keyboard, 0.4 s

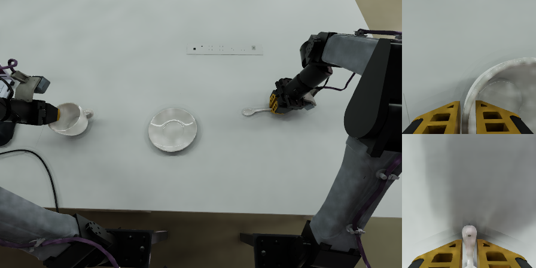R 228 555 346, -35 94 -4, 11 0 -99, 8. L -450 511 305, 21 88 42, 97 -13 -20, 9. Camera 568, -2 91 42, 100 2 0

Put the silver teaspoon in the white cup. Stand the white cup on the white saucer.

R> a1 r29 x8 L> a1 r30 w1 x9
